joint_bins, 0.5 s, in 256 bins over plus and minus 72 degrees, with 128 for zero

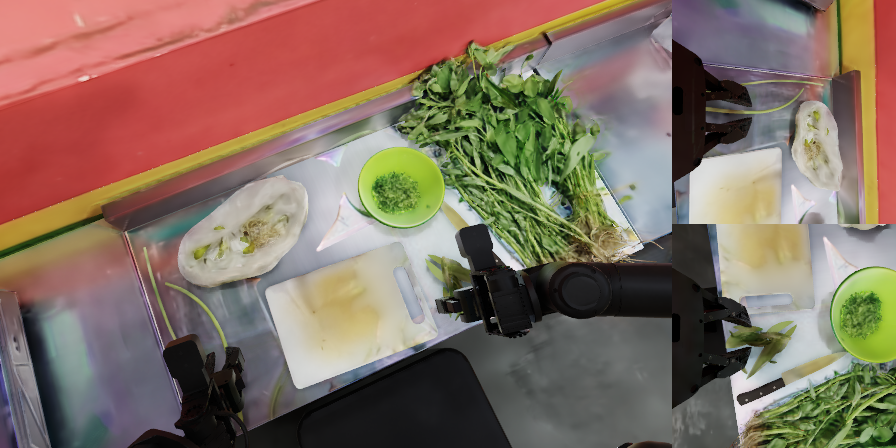R joints -25 -56 66 -121 -118 15 -74, 268 -177 34, 14 -2 -99, -16 -99 0, 41. L joints 17 39 4 -126 74 66 42, 353 285 68, 48 -3 -88, -6 -100 0, 23. Camera 266 94 970, 25 -12 -96, -40 -92 1

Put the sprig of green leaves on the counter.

125 127 133 131 129 126 132 103 128 128 128 128 128 128 128 65
